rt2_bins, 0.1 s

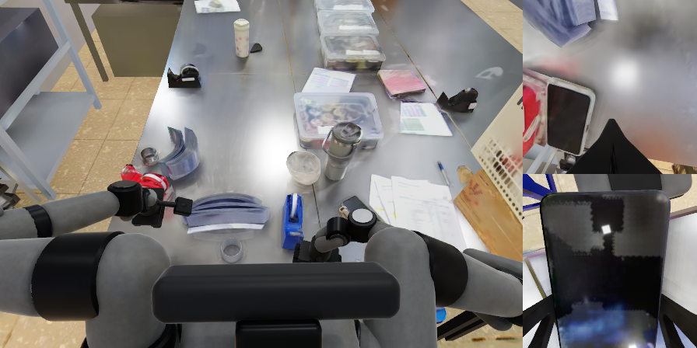R 269 -149 13, -17 4 -98, 24 97 0, 81. L 385 294 112, 20 6 -98, -98 1 -20, 0. Camera -82 19 851, 65 -2 -76, -1 -100 2

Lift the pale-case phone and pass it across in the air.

0 128 128 128 128 128 128 143 131 132 127 129 126 129 255
